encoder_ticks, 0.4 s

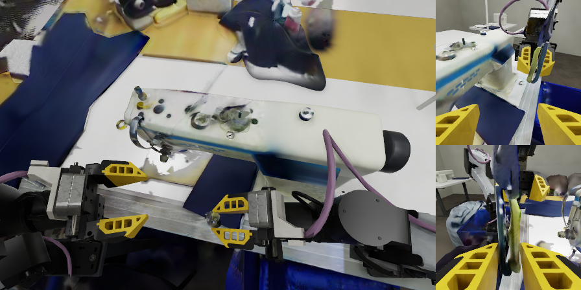R joints 75 85 32 50 -14 0, 73 16 221, 2 100 -6, 100 -2 0, 22. L joints -53 37 20 7 27 -1, 107 140 240, 16 -98 -15, -98 -18 9, 59. Camera 56 4 563, 39 4 -92, 0 -100 -4
2901,3016,2417,2611,1886,2043,22,1445,2468,2277,2129,2356,2037,59

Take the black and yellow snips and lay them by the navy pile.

2901,3015,2417,2611,1886,2043,11,1277,2751,2322,2519,2290,2049,60
